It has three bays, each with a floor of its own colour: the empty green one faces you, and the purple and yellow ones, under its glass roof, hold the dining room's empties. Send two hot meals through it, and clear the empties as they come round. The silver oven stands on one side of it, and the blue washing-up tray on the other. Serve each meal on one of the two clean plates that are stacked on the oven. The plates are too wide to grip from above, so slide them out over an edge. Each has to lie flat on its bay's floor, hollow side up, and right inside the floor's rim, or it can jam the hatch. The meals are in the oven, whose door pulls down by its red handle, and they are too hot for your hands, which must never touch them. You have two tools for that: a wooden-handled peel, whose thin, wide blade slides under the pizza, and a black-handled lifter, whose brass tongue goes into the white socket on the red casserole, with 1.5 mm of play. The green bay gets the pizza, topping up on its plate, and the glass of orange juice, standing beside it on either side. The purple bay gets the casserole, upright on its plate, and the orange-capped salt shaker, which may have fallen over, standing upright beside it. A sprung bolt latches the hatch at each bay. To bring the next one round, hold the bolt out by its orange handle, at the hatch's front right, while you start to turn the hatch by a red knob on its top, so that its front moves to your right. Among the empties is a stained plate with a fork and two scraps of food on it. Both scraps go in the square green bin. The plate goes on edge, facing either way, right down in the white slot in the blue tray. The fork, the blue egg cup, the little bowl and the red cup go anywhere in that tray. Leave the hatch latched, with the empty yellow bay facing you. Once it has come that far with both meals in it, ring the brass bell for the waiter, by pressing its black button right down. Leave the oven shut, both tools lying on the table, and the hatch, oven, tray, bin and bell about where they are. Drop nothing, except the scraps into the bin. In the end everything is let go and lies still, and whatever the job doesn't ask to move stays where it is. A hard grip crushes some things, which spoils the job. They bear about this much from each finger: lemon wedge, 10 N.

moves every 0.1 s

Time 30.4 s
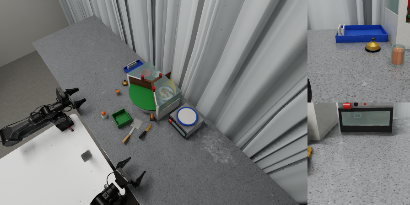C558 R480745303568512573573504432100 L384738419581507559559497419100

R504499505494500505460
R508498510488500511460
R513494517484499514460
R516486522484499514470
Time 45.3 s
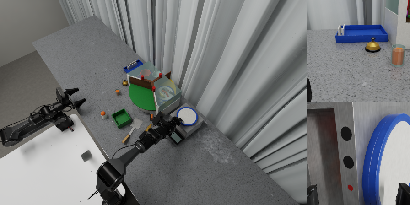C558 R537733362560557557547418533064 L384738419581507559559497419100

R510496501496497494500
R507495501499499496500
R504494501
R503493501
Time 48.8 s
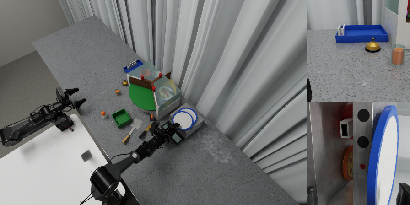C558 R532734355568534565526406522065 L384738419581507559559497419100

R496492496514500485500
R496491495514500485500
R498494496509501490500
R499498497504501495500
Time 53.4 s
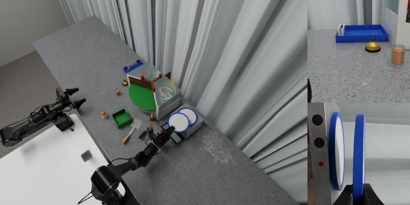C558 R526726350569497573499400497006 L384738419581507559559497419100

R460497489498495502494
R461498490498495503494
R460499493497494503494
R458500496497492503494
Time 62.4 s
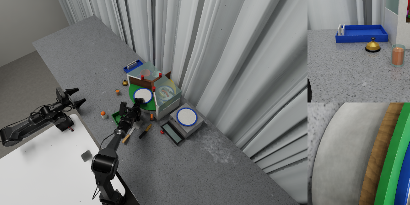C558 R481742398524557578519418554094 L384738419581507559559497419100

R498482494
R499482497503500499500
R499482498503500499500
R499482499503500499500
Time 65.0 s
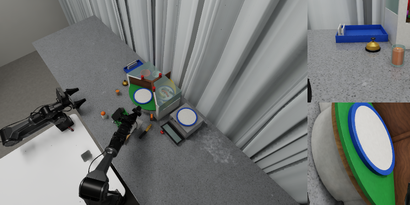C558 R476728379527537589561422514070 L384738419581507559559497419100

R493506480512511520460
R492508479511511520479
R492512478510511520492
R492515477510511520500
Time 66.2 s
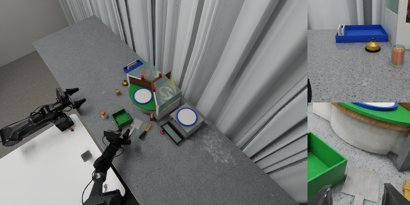C558 R462740351537529588593480468041 L384738419581507559559497419100

R489532481498507511500
R494525488497504506500
R495523489497504505500
R495522490497505504500
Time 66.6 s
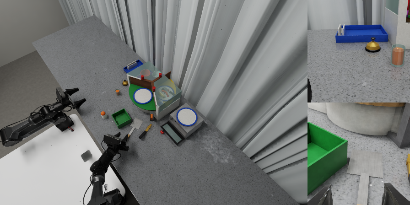C558 R459744346540531586591493460041 L384738419581507559559497419100

R495521491497505504500
R497520492496504502500
R497520493495503500500
R497520493495502499500
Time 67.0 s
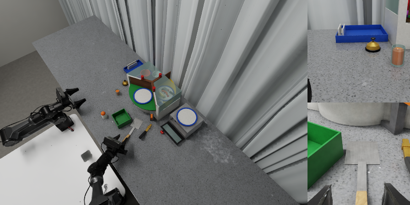C558 R459746342544533583588501453041 L384738419581507559559497419100

R497519494495501499500
R497519494495501499500
R497518496495500497500
R497516498496499496500
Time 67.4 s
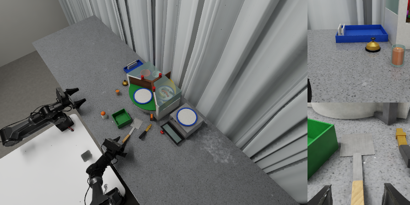C558 R459748339547535581586505449041 L384738419581507559559497419100

R497514500496498495500
R497513502495497494500
R497513503494496493500
R496513503494496493500
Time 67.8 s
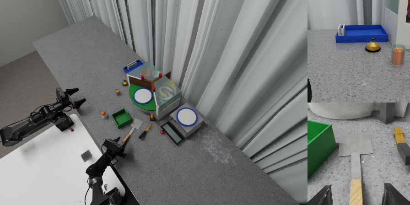C558 R459748339547535581585507448041 L384738419581507559559497419100

R496513503494495493500
R496511503495496494500
R497508503497496496500
R497505502498498498500
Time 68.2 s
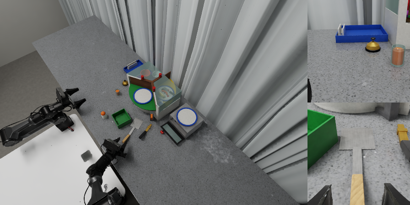C558 R458750340546536581587500451041 L384738419581507559559497419100

R498502501
hold
hold
hold
R505506504501501500500
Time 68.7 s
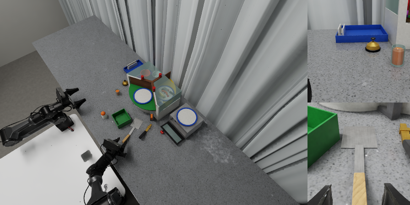C558 R458751340546536581587499451041 L384738419581507559559497419100

R509511508501502500500
R511513510502503500500
R509511509
R507508507
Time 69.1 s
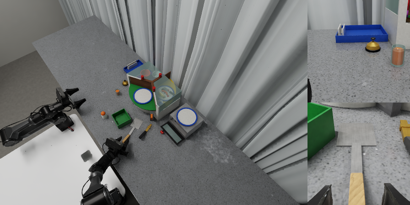C558 R460755343547536581587498450041 L384738419581507559559497419100

R507506506
R507506505
R506505504
R505504503501501501500
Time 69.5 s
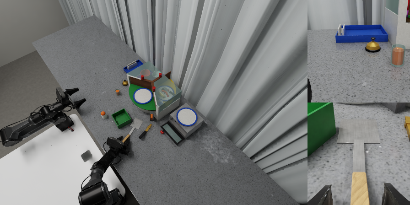C558 R460758345547536581587498451041 L384738419581507559559497419100

R504503503
R504502502
R505499500
R505497499503502502500
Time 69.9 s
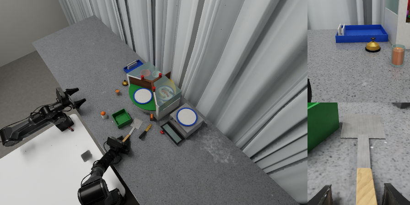C558 R460760346545537581588497452041 L384738419581507559559497419100

R506495499503502501500
R506495498502503501500
R506495498502503501460
R506495498502503501460
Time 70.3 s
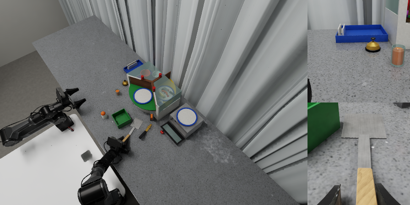C558 R460760346545537581588498452020 L384738419581507559559497419100

R506495498502503501474
R504496498502502501486
R503496499502502500487
R502497499501501500487
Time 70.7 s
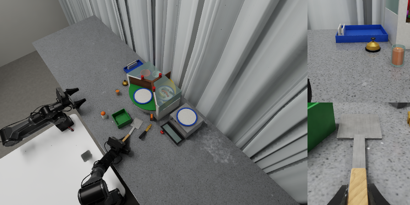C558 R461760346546537581587499451014 L384738419581507559559497419100

R502497500
R501498500
hold
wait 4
R500489499
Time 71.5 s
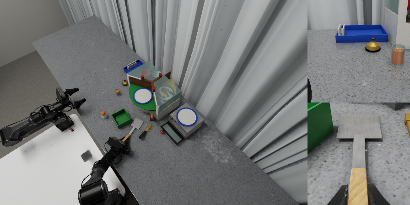C558 R461759346547536581587499450014 L384738419581507559559497419100

R500478498501498500490
R507474488504499502490
R512476479506499505490
R515481475507499506490
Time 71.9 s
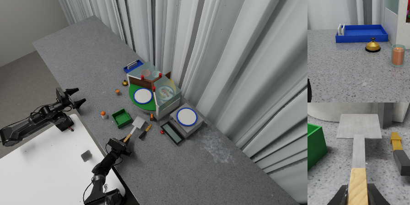C558 R465750341547531583586505449014 L384738419581507559559497419100

R518486473507500505490
R519487474507502503490
R517488478506501502490
R521491481503504500490
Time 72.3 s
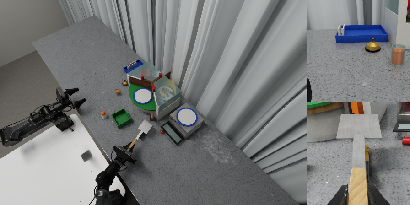C558 R474745331552524582582516444014 L384738419581507559559497419100

R525496484499507499490
R527499487497508499490
R530503491493509499490
R532505495490509500490
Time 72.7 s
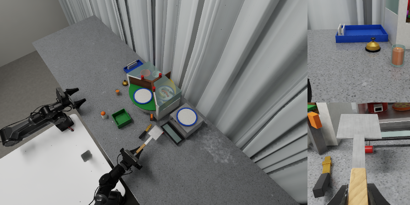C558 R485743324564524573572514432014 L384738419581507559559497419100

R525505500490506501490
R528507504488505502490
R531511507486505503490
R530511508487505504490
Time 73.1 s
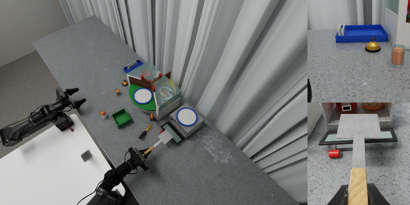C558 R496744322572532562563507423014 L384738419581507559559497419100

R527510510489503504490
R523508511492501504490
R520506512494500504490
R515505512496499504490
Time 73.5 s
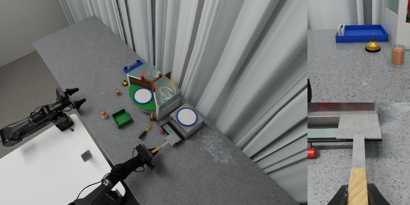C558 R505746323574539555559499420014 L384738419581507559559497419100

R510504511498499504490
R508503511499499503490
R506503511
R506502510
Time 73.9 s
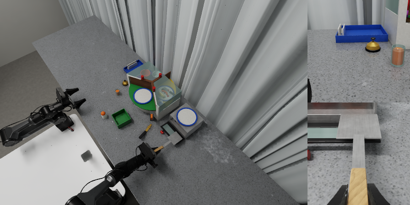C558 R508747324574541553559498419014 L384738419581507559559497419100

R507501510501499501490
R507500510
R507499510
R506497507
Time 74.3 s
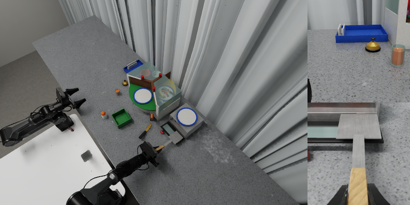C558 R509749326573542554560498420014 L384738419581507559559497419100

R505496505
R503496504
R503495504
R503495504
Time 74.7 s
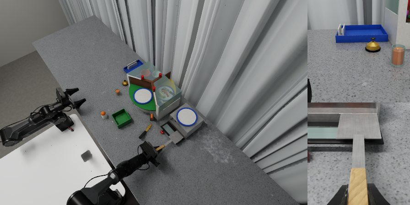C558 R510749326573542554560497420014 L384738419581507559559497419100

R502495504
R501497503
R500499502
hold
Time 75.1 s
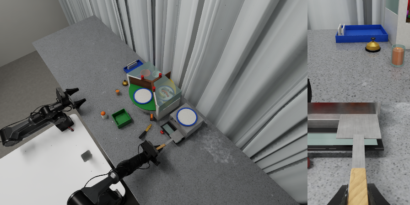C558 R511747327574541554560498420014 L384738419581507559559497419100

hold
hold
hold
hold
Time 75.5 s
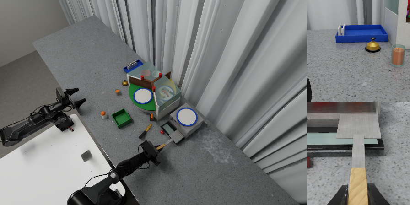C558 R510748327573541554560499420014 L384738419581507559559497419100

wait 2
R506502505
R512504509500499499490
R516505511
R518503512
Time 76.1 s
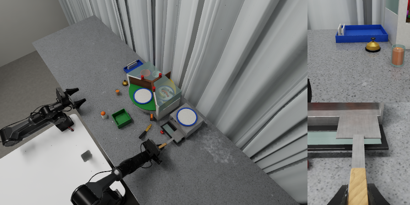C558 R514750330572543554560500420014 L384738419581507559559497419100

R519500512501499497490
R519500512501500497490
R518499512501500497490
R518498512501500497490
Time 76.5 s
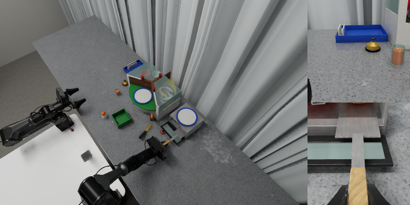C558 R519751335572542555561499421014 L384738419581507559559497419100

R519496512502500497490
R519495512502500498490
R519493512502500497490
R519492512502501497490
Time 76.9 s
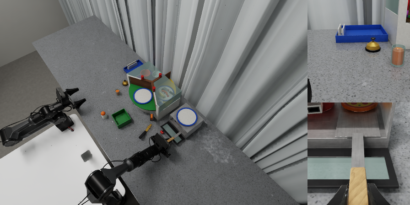C558 R525752340572541556561500421014 L384738419581507559559497419100

R519491511502501497490
R518490511502501497490
R518489510502501497490
R517488509502500497490
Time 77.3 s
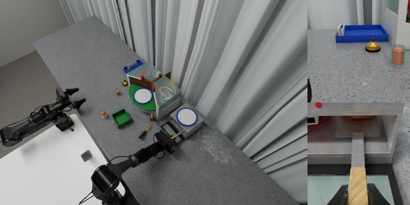C558 R531752344573541555561499420014 L384738419581507559559497419100

R516487508502500497490
R515486508503500496490
R512485507503500495490
R509482505504500495490
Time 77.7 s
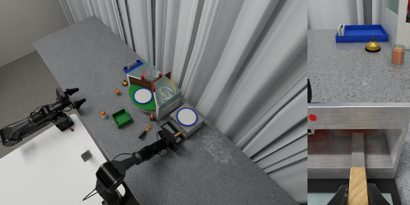C558 R535753347573540556561499421014 L384738419581507559559497419100

R504479500505501493490
R500477496507501491490
R493477490506501492490
R486479486506501493490
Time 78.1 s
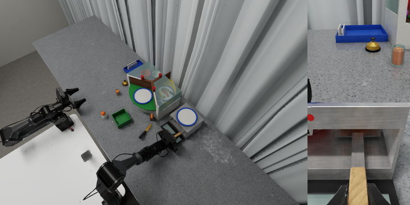C558 R535753346574538556560499420014 L384738419581507559559497419100

R480479483505500494490
R478479483505500494490
R476480481505500494490
R474482480504500494490
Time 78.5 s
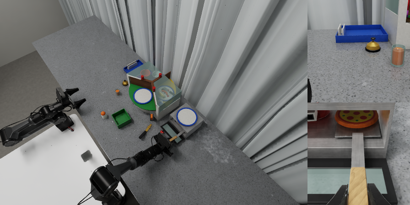C558 R528753340574537556561499421014 L384738419581507559559497419100

R472484478504500495490
R472486477504501496490
R473487478503501496490
R477488480502501495490
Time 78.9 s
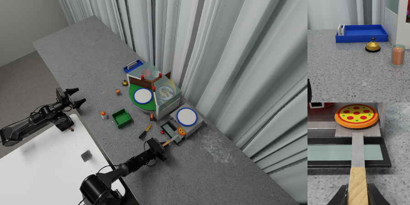C558 R518752333574537556561500420014 L384738419581507559559497419100

R481489483502501495490
R489489489502501495490
R491490491502500496490
R492491492502500496490
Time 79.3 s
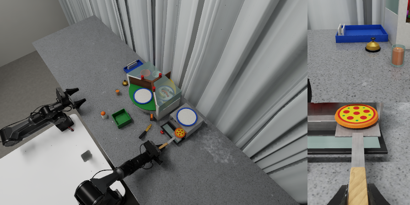C558 R514752330574536556560499420014 L384738419581507559559497419100

R491492492502500497490
R491494492501500497490
R492494492
R492496493
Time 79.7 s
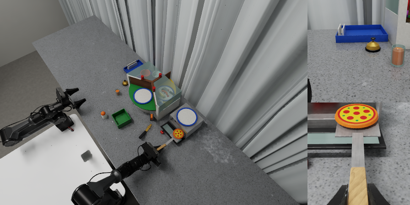C558 R511751328574536556560500420014 L384738419581507559559497419100

R492497493500500498490
R493496494
R496496496
R498496497
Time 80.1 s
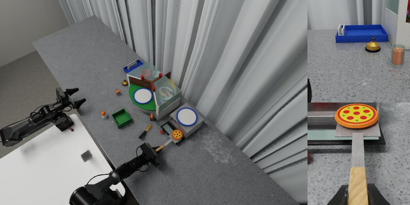C558 R510751327574536556560500420014 L384738419581507559559497419100

R498497498
R498496498
R498496498
R500496498
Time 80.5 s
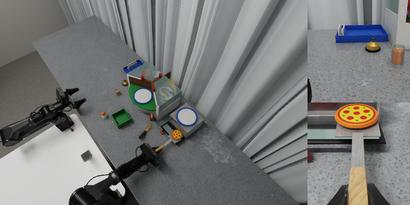C558 R509751326574536556561499421014 L384738419581507559559497419100

R501497499
R501498499
R501498500
hold
